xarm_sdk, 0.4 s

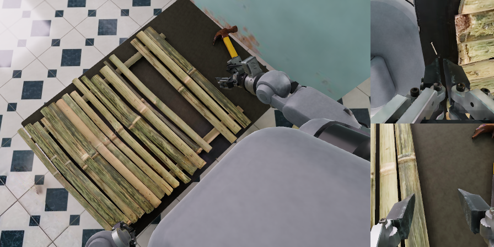R 372 -420 97, 65 -5 -76, -9 -100 -1, 55. L 181 204 32, 2 -11 -99, 99 -13 4, 8. Camera 103 25 1127, 21 -19 -96, -68 -73 0
right.set_servo_cartesian([372.2, -419.6, 97.1, -179.3, -40.4, -5.4])
right.set_gripper_position(528)
left.set_servo_cartesian([180.6, 204.1, 32.4, 177.8, 6.0, 82.2])
left.set_gripper_position(78)

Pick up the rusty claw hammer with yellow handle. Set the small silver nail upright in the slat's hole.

right.set_servo_cartesian([428.0, -526.1, 89.3, -180.0, -40.4, -19.9])
right.set_gripper_position(531)
left.set_servo_cartesian([181.3, 209.8, 27.6, 179.1, 13.5, 102.4])
left.set_gripper_position(74)
